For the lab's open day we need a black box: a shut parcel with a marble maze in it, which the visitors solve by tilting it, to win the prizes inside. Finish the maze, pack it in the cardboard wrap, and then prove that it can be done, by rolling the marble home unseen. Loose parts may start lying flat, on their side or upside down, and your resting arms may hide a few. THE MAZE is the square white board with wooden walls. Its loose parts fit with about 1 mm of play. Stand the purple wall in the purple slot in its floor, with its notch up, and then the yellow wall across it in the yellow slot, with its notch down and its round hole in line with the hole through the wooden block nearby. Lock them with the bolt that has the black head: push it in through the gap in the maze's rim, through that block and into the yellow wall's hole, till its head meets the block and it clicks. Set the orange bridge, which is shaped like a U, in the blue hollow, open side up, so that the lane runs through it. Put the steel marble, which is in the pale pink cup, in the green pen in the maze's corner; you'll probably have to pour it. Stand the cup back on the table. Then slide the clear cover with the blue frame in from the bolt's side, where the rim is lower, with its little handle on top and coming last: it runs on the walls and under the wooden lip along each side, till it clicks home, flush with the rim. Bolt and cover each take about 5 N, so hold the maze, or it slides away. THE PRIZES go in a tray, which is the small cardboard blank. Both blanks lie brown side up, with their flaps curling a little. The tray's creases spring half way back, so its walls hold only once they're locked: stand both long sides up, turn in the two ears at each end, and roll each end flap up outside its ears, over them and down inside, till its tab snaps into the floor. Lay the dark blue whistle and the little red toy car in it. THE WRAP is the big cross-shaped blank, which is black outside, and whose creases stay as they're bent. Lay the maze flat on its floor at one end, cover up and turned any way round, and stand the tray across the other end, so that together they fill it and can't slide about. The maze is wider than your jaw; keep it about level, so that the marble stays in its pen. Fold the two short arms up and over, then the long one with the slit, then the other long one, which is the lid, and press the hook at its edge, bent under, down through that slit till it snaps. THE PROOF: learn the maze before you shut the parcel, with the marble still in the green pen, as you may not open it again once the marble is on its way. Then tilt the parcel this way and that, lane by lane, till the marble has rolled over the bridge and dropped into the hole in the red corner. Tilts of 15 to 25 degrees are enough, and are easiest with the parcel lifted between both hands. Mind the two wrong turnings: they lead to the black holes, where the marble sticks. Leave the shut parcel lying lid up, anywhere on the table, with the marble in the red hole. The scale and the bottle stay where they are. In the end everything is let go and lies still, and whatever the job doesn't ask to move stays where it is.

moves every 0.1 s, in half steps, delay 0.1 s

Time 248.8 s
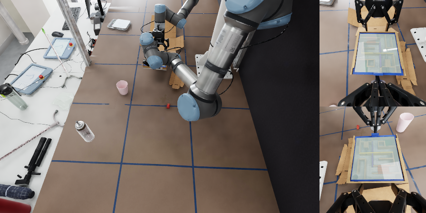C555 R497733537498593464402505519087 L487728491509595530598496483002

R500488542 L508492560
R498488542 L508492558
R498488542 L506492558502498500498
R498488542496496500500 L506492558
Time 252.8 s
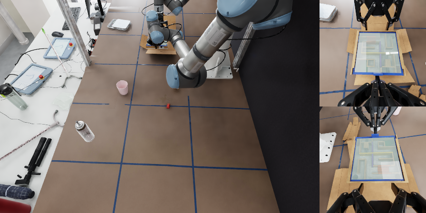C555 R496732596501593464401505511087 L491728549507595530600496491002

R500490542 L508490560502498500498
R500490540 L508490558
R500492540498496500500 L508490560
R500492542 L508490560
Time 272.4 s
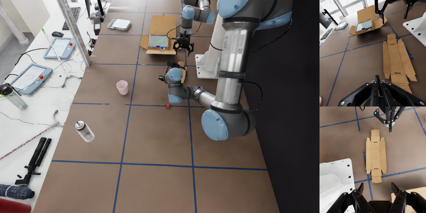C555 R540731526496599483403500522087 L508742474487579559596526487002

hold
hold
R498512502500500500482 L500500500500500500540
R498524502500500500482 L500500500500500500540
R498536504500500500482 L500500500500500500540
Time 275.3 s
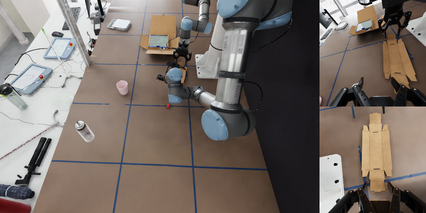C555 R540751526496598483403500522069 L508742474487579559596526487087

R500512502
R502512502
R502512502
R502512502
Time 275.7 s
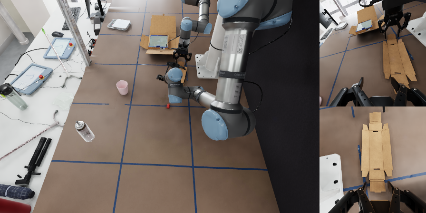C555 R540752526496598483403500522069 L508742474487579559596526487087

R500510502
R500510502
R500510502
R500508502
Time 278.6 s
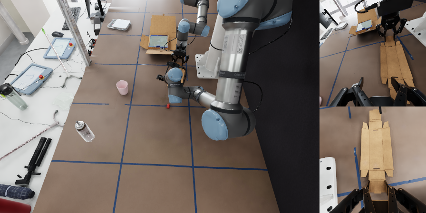C555 R535754523496598483402500521048 L508742474487579559596526487087

R463502483
R461502484500496500490
R467502485
R463502483
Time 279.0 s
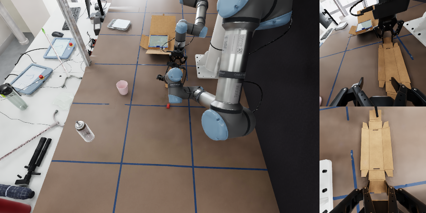C555 R531754521497598483402500520048 L508742474487579559596526487087

R461502484
R465502485
R463502483500498500490
R461502484
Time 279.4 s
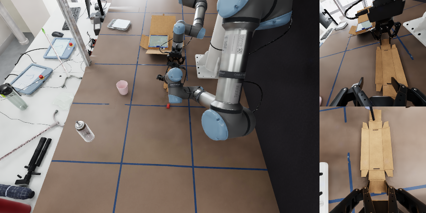C555 R528754519497598483402500519048 L508742474487579559596526487087

R467502485500496500490
R463502483
R461502484
R465502485
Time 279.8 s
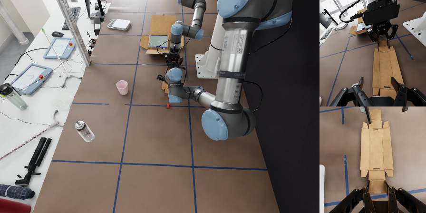C555 R524754517497598483402500518048 L508742474487579559596526487087

R465502485500496500490
R465502485
R465502485
R465502485
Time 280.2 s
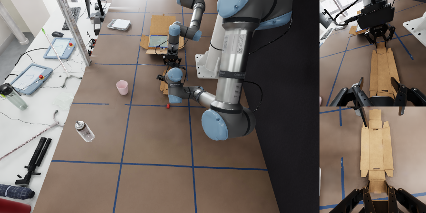C555 R520754515497598483401500517048 L508742474487579559596526487087

R467500485
R469500487500498500490
R472500489
R474502489
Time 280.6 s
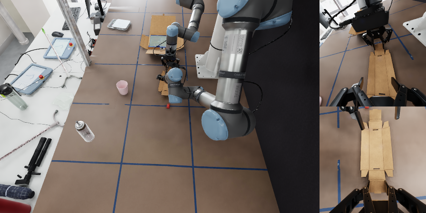C555 R517754513498598483401500516048 L508742474487579559596526487087

R476502491500498500490
R478502491
R478502493
R480502493
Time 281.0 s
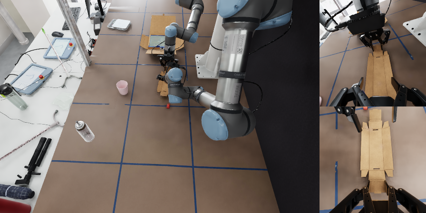C555 R514754511498598483401501515048 L508742474487579559596526487087

R482502495500498502490
R484502497
R486500497
R486500497
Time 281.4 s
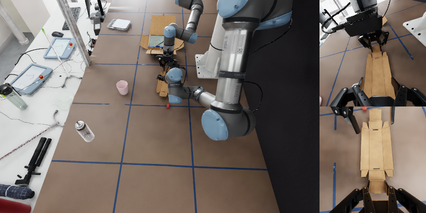C555 R513754510498598483401500514048 L508742474487579559596526487087

R486500497
R486502499
R486502499
R488502498
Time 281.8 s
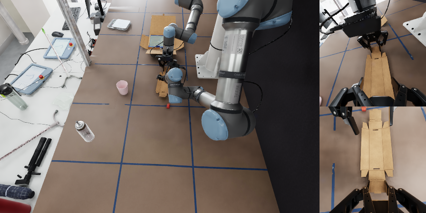C555 R511754510497598483401500514048 L508742474487579559596526487087

R488502498
R488502498500498500490
R488502498
R488500498
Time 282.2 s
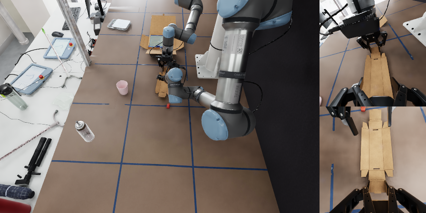C555 R510754509497598483401500514048 L508742474487579559596526487087

R488500498
R488500498
R488502498
R490502498
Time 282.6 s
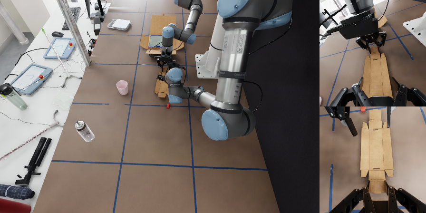C555 R510754509498598483401500513048 L508742474487579559596526487087

R492502500
R494502500
R494502502
R496500502
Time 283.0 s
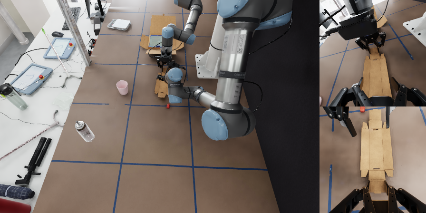C555 R509754509498598483401500513048 L508742474487579559596526487087

hold
hold
hold
hold
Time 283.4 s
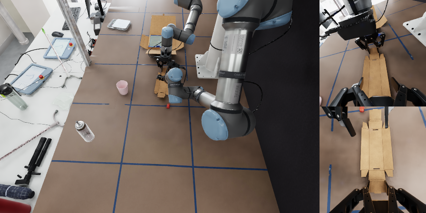C555 R508754509497598483401500513048 L508742474487579559596526487087

hold
L500510500
L500522500
L500534500
L500542502
L500542502
L500540502
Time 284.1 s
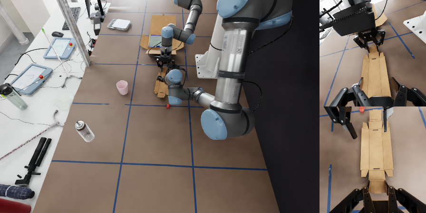C555 R508754509497598482401500513048 L508745474487579559596526487087

L500536502
L500534502
L498530502
L496526502
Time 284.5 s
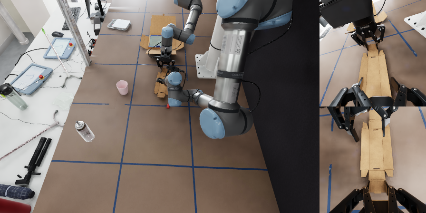C555 R508754509497598483401500513048 L508750474487579559596526487087

L494518502
L490512502
L488504502
L486498503
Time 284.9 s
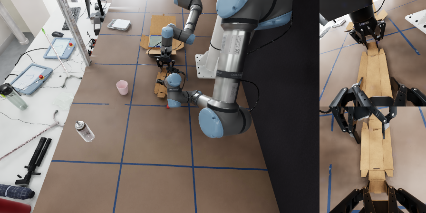C555 R508754509497598483401500513048 L507752474487579559596526487087

L482492503
L482488503
L480486503
L476484503
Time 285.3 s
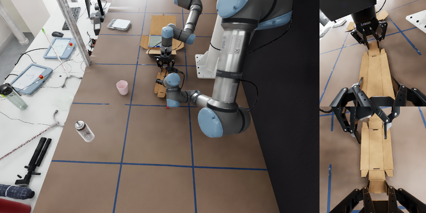C555 R508754509497598483401500513048 L506752474487579559596525487088

L472484505500502498500
L468486505
L464490507500500494500
L464498505500500492500
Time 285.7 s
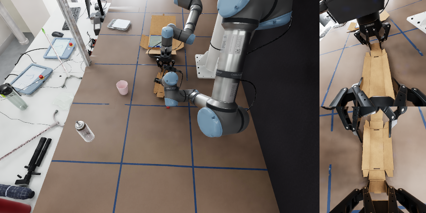C555 R508754509497598483401500513048 L503750475488579560596525487088

L470500503500500492500
L478504501497500478500
L484508501495500464500
L492510500492500452500
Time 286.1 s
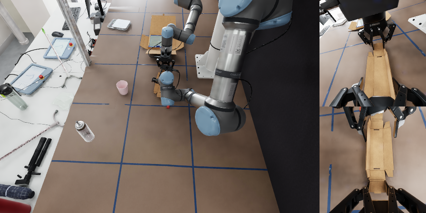C555 R509754509498598483401500513048 L500750475492580559597520486088

L496510500492500442500
L498512498492498444500
L500512498492498450500
L498514498495498464500
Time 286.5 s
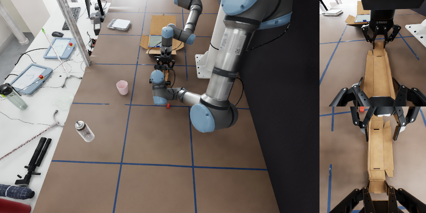C555 R509754509498598483401500513048 L499752475509582557599499486088

L498516498497500478500
L498512500498500488500
L500508500
L504506500
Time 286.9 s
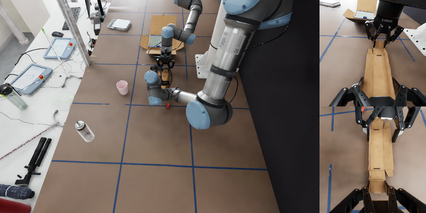C555 R509754509498598483401500513048 L500754475519581555598487486088

L506500500
L510496498
L512490498
L516486499
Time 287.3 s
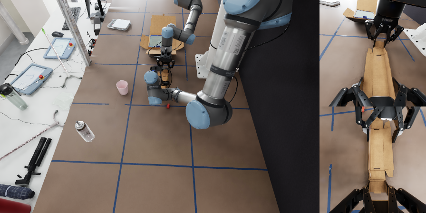C555 R509754509498598483401500513048 L500754475519581555598486486088

L514488499502500506500
L514492499502500508500
L512496500502500512500
L512498500503500514500
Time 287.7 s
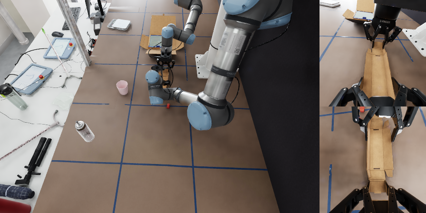C555 R509754509498598483401500513048 L501752475518582555598487486088

L512498500503500516500
L512500500503500516500
L512500500503500516500
L510500502503502514500
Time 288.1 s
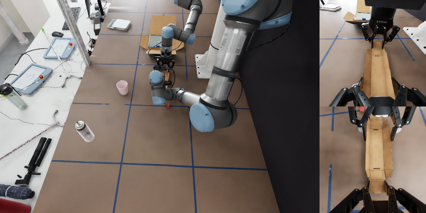C555 R509754509498598483401500513048 L502752475512582556599494487088

L510500502502502510500
L508500502500502506500
L506500502
L504500500
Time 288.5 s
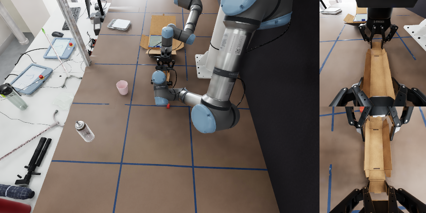C555 R509754509498598483401500513048 L503752475508582557599499486088

hold
hold
hold
L502502500500500500474
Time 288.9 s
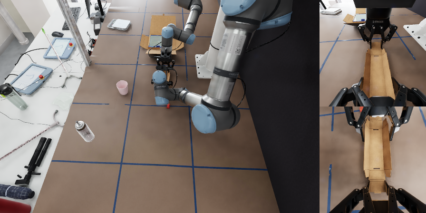C555 R509754509498598483401500513048 L503752475508582556599500486088

L502502500500500500474
L500500500500500500474
hold
L498500500500498500483
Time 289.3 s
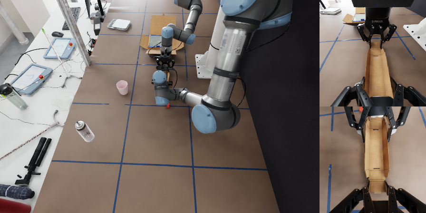C555 R508754509497598483401500513048 L503752475508582556599500486071

hold
hold
hold
hold
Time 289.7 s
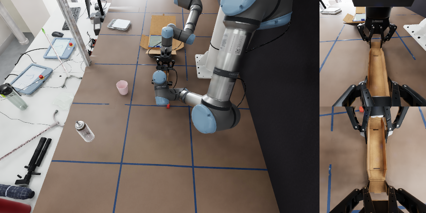C555 R508754509497598483401500513048 L503752475508582556599500486061

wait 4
L502500498
L500502496
L500502494
L500504494
L500504492
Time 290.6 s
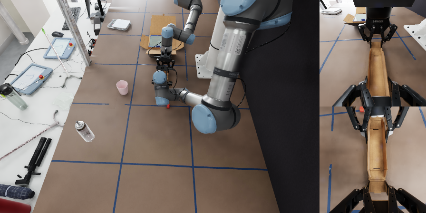C555 R508754509498598483401500513048 L503752475508582557599500487061

L500506492
L500508492
L498508492
L498510494
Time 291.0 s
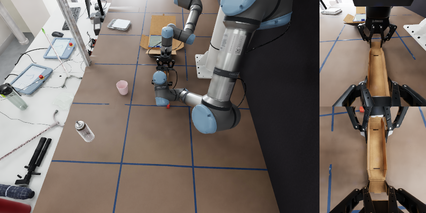C555 R508754509498598483401500513048 L503752474508582557599500487061

L498508494
L498508496
L498510498
L498510498
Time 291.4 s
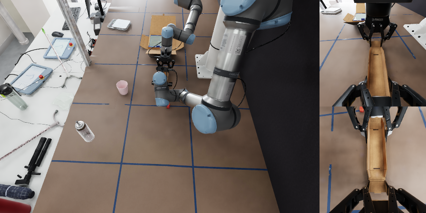C555 R508754509497598483401500513048 L503753474508582557599500487061

L500508498
L500506498
L500506498
L500504500
